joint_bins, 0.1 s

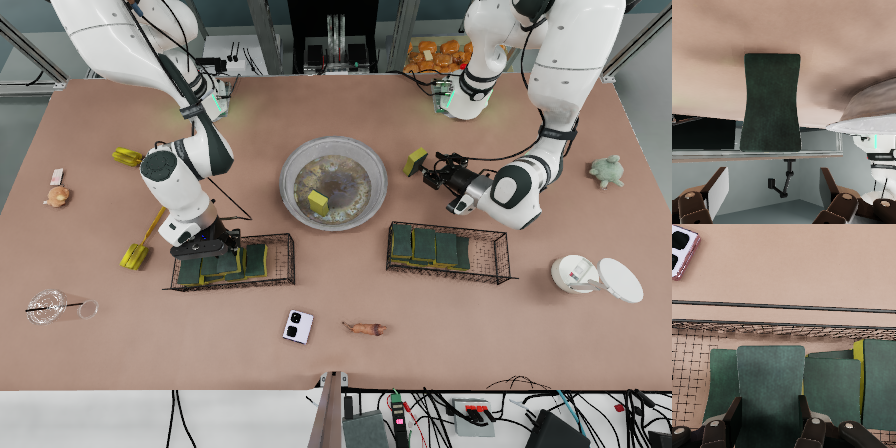R joints 23 21 -4 -117 -4 154 15, 628 -311 128, 28 4 -96, 14 -99 0, 49. L joints -19 28 13 -121 -43 85 -17, 317 321 123, -74 -58 -33, 61 -79 0, 77. Camera 829 25 931, -34 -1 -94, 0 100 -1

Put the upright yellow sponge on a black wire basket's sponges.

130 128 126 128 127 129 130 27 128 128 128 128 128 128 128 217
